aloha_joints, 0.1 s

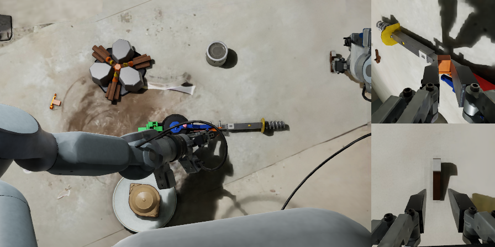R joints -32 33 -42 65 89 -23 11, 467 -467 51, 37 -3 -93, -10 -100 0, 28. L joints 9 -71 104 -74 39 16 -10, 319 -90 31, 23 -69 -68, 6 71 -70, 14. Camera 117 19 1204, 20 -3 -98, -14 -99 0
[0.164, -1.248, 1.819, -1.291, 0.677, 0.276, -0.170, 0.14, -0.550, 0.583, -0.740, 1.142, 1.557, -0.399, 0.197, 0.27]

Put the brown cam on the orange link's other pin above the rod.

[0.164, -1.248, 1.819, -1.291, 0.677, 0.276, -0.170, 0.00, -0.555, 0.596, -0.742, 1.125, 1.564, -0.377, 0.205, 0.27]
